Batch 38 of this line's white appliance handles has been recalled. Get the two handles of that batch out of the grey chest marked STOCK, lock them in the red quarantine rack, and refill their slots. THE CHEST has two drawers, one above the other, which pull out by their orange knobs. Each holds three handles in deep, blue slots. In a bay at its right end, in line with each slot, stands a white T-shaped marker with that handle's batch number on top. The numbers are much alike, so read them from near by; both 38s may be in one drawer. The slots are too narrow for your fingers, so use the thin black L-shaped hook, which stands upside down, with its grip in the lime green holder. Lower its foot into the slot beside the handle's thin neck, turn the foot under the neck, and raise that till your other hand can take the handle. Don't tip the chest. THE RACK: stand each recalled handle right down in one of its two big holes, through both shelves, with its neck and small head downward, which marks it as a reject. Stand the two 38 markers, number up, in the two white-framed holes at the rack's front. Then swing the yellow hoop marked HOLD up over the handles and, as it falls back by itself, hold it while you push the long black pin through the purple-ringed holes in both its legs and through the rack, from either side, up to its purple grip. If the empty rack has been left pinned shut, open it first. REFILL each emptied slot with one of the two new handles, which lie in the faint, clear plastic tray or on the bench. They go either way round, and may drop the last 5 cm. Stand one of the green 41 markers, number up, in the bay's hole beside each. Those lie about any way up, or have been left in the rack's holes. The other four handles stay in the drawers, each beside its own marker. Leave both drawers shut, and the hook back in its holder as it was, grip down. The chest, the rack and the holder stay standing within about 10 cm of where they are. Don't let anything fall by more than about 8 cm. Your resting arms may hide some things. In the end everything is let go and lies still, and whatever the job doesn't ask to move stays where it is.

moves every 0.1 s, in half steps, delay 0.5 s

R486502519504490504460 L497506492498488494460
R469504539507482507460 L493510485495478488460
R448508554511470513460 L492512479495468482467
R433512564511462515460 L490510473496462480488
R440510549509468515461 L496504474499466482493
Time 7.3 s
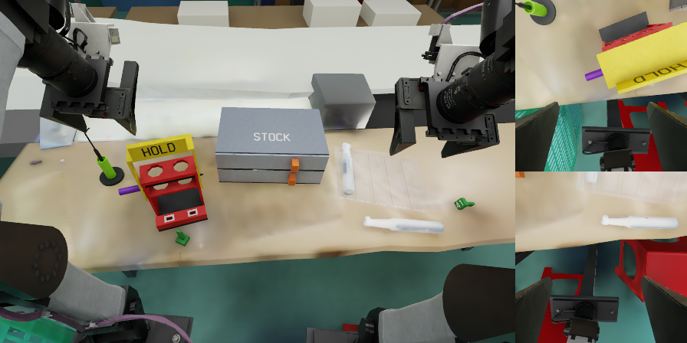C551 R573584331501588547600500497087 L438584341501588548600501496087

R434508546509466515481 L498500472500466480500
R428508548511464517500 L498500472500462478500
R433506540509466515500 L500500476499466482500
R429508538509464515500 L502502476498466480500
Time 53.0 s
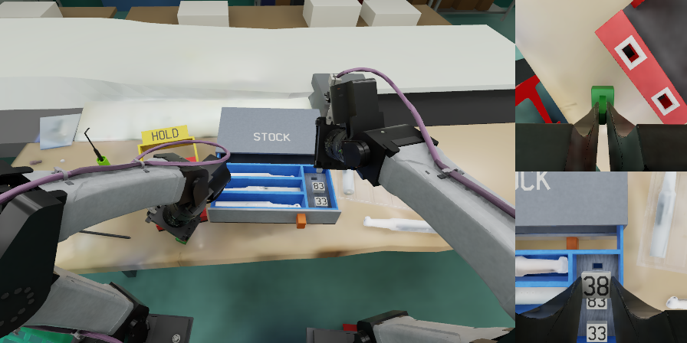C551 R541613352499567574600502500026 L458649322454586522539497592007

R424474460500496504490 L481422512504508500494
R448476476 L487434517508508497494
R447492484502504504490 L473438516504514500494
R436508483500502502490 L455436514500520502494
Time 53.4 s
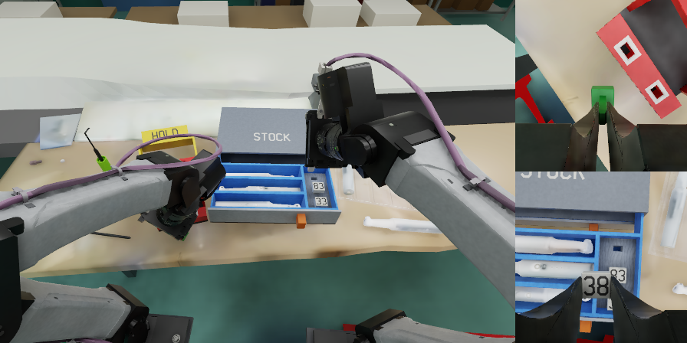C551 R533603345495566575600503505026 L457644321456586525539493592007

R418512479498498502490 L443426515500526502494
R445508487 L461440509500526502494
R445504487500504502490 L460440505498530502494
R437504485502502502490 L454436506498532502494
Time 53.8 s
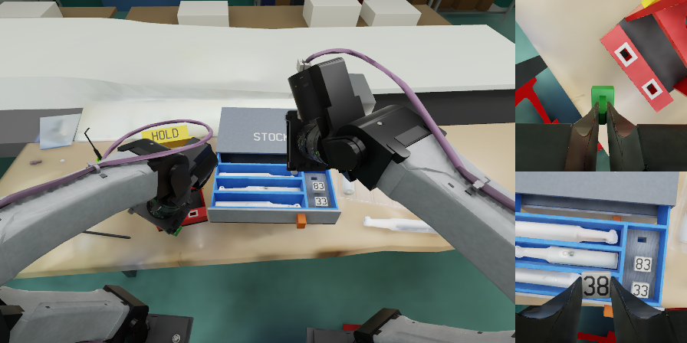C551 R524600340491566574599504509026 L455637321457586526541493591007

R418508481502498502490 L445422509500532502494
R445508487 L462436505500530502494
R443506487500502502490 L462438505498532504494
R435504485502502502490 L454436504496532502494
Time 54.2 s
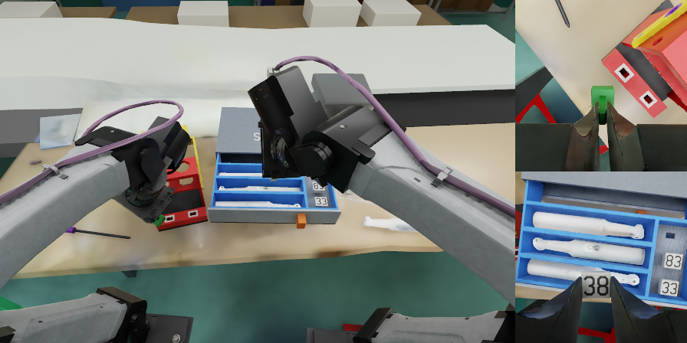C551 R513602337488568572599504512026 L447629323458586529548493588007

R416508481500498502490 L444422507500534504494
R442510483 L464438505500530504494
R443510487500500502490 L466440503498532504494
R435510485502500502490 L458436503498532502494
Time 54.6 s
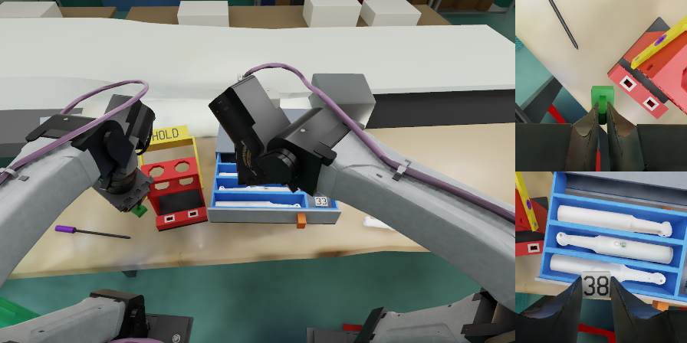C551 R501604335487569571599503515026 L439620324461587532557496582007

R418514483502498502490 L445424509500534502494
R441514485 L464442507500530502494
R443518491500500500490 L466444507500534502494
R437520495502500502490 L460438507500534502494
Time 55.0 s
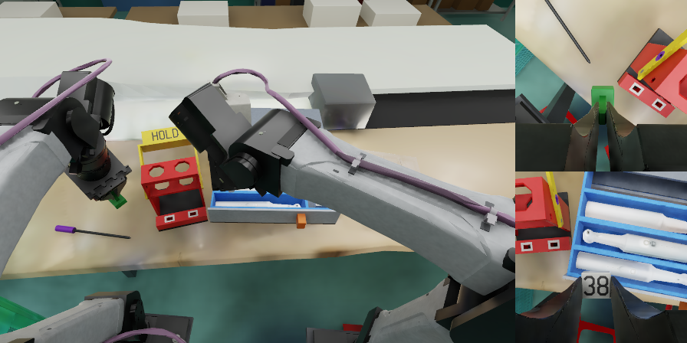C551 R491606332485570570598503518026 L431613325463587534565497576007

R421530493502496500490 L447424510502534504494
R443528491 L467442509504530504494
R444530499 L469444509504532504494
R438530507504500504490 L462438507502532502494
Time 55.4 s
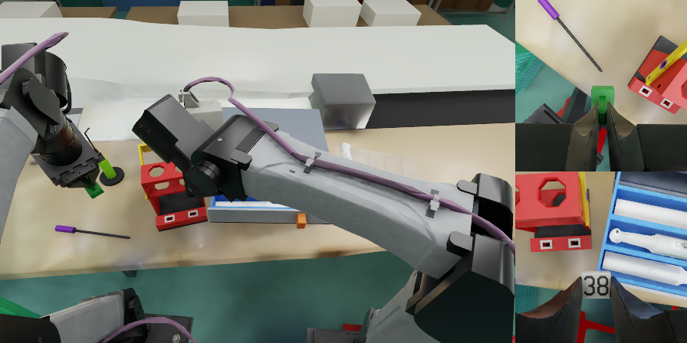C551 R479608331483570569598504521026 L423604326468587536573499568007

R427542510 L449424512502534504494
R450538500502498500490 L465442511504528504494
R452542502 L477454510506526505494
R444540507504498502490 L482458505506524503494
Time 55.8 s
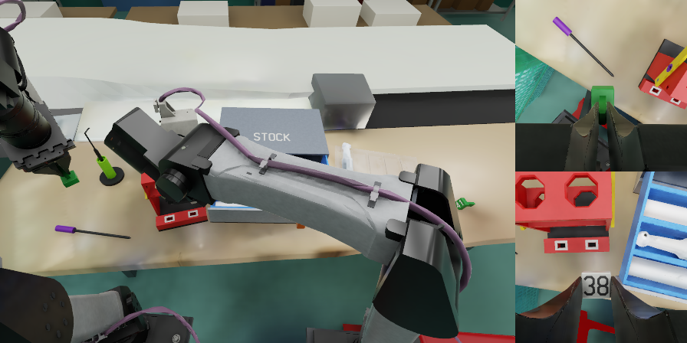C551 R470613330482571568597502523026 L415597327470588538579500561007

R437548509 L476454506506520503494
R456544500 L484464505506516503493
R472540496502498498490 L494474504506512503494
R476532498 L502480502506508501494
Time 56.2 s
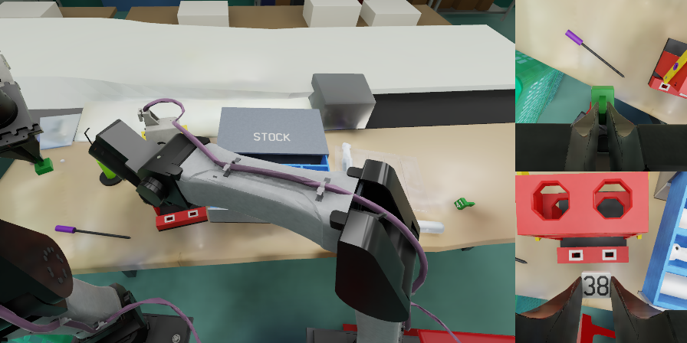C551 R461620333481571568597503524026 L407589328475588539586501551007

R478532496 L502482500506506501494
R485542491 L500484500506504501494
R491540489 L500484500504504502494
R497538486 L502486500
